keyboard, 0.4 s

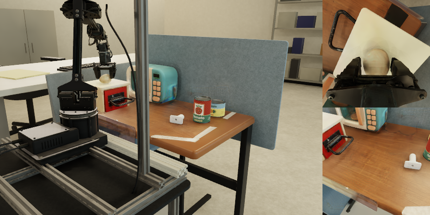R -223 194 1075, -1 100 -3, -97 0 22, 48. Camera 321, 0 29 96, 100 0 0

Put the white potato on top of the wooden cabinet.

> d14 r41 s22
